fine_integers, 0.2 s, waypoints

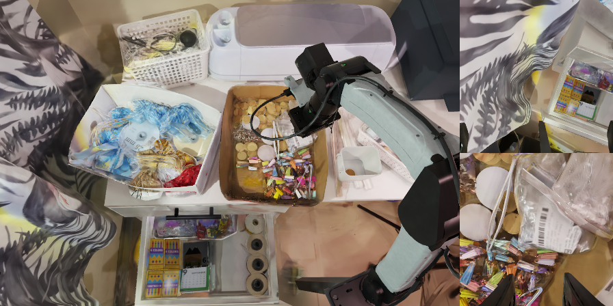R 400 -307 118, 12 1 -99, 7 -100 -1, 35. L 275 361 316, 48 1 -88, 3 -100 0, 98. Camera 147 -10 776, 36 -14 -92, -36 -93 0
40027,-30697,11792,-31229,-1153,-1963,3460,27454,36061,31633,-30411,-464,-7729,9820

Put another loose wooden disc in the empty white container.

43472,-28109,12575,-31049,-2077,-3008,3404,27451,36060,31642,-30410,-462,-7733,9820
